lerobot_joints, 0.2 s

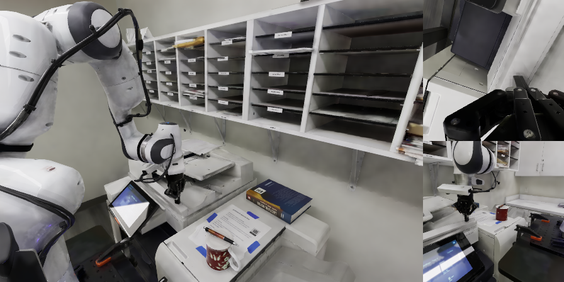R joints 35 23 -14 -138 9 162 85, 467 154 78, 1 -2 -100, 96 28 1, 0. Camera 11 -460 616, 70 63 -34, 67 -74 -1
{"j1.pos": 34.5, "j2.pos": 23.3, "j3.pos": -14.4, "j4.pos": -138.3, "j5.pos": 9.2, "j6.pos": 161.6, "j7.pos": 85.4, "grip.pos": 0}

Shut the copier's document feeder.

{"j1.pos": 31.9, "j2.pos": 25.5, "j3.pos": -11.4, "j4.pos": -137.2, "j5.pos": 11.6, "j6.pos": 162.2, "j7.pos": 82.8, "grip.pos": 0}
